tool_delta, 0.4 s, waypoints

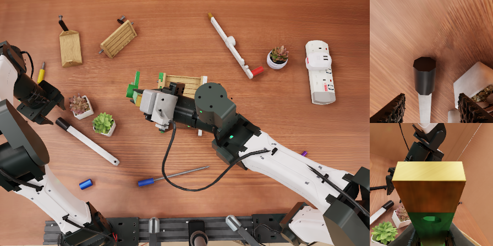R -108 615 252, -93 12 35, 26 -46 85, 20. L -370 818 281, 17 98 -13, 57 1 82, 44. Camera 880, -1 95 30, 100 1 0

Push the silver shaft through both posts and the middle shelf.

R500500500500500500480 L499497503501499500501
